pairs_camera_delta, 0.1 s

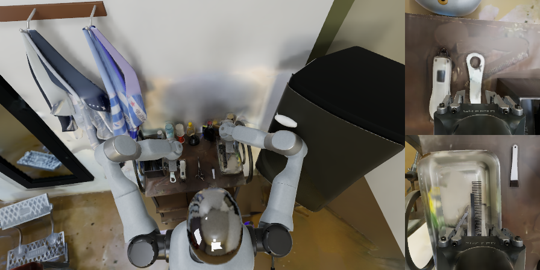R 141 118 1431, 0 47 88, -100 3 -1, 34. L -186 216 1385, -11 49 87, -98 8 -17, 42. Camera 1277, 0 -57 -82

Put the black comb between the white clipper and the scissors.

R: position x=+0 y=-1 z=+7 rotation rx=+0.1 ry=+0.0 rz=-0.1 grip=+1 | L: position x=+0 y=-6 z=-11 rotation rx=+0.0 ry=+0.0 rz=-0.1 grip=+1
